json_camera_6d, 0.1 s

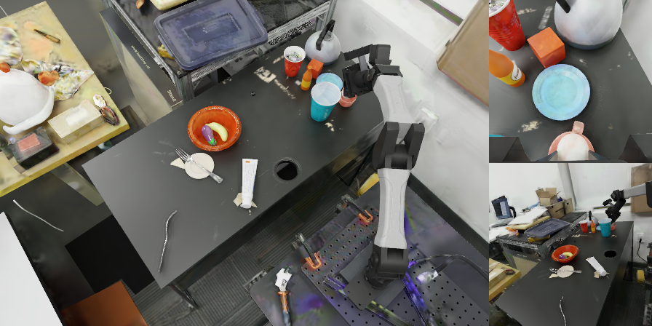R 370 -246 1269, -26 -16 95, 92 -35 19, 33. Camera 1071, 1 -46 -89
{"arm": {"position": [0.370, -0.246, 1.269], "rotation": [-0.300, -0.924, -0.237, 0.918, -0.347, 0.191], "gripper": 0.033}}

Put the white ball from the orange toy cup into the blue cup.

{"arm": {"position": [0.371, -0.274, 1.225], "rotation": [-0.297, -0.906, -0.303, 0.923, -0.354, 0.154], "gripper": 0.022}}
